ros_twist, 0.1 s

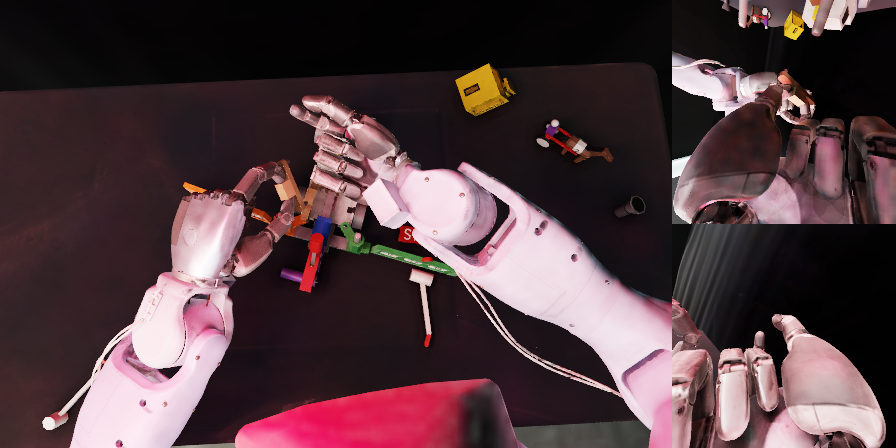R 523 30 284, 47 76 45, -12 -46 88, 25, tips -51 -71 198, -47 -104 198, -28 -75 101, -8 -76 93, 11 -84 84. L 443 67 217, 49 -73 -47, 85 28 45, 20, tips -46 80 194, -45 109 193, -28 79 97, -7 80 91, 12 87 82. Camera 240 24 946, 20 -2 -98, -11 -99 0

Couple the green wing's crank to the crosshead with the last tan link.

right_twist: {linear: {x: -0.014, y: -0.048, z: 0.051}, angular: {x: 0.00, y: 0.00, z: 0.00}}
right_gripper: {position: 0.028}
right_thumb: {thumb_x: 0.000, thumb_y: 0.000, thumb_z: 0.000}
right_index: {index_x: 0.000, index_y: 0.000, index_z: 0.000}
right_middle: {middle_x: 0.000, middle_y: 0.000, middle_z: 0.000}
right_ring: {ring_x: 0.000, ring_y: 0.000, ring_z: 0.000}
right_little: {little_x: 0.000, little_y: 0.000, little_z: 0.000}
left_twist: {linear: {x: 0.001, y: -0.015, z: -0.015}, angular: {x: 0.16, y: 0.05, z: -0.03}}
left_gripper: {position: 0.000}
left_thumb: {thumb_x: 0.000, thumb_y: 0.000, thumb_z: 0.000}
left_index: {index_x: 0.000, index_y: 0.000, index_z: 0.000}
left_middle: {middle_x: 0.000, middle_y: 0.000, middle_z: 0.000}
left_ring: {ring_x: 0.000, ring_y: 0.000, ring_z: 0.000}
left_little: {little_x: 0.000, little_y: 0.000, little_z: 0.000}
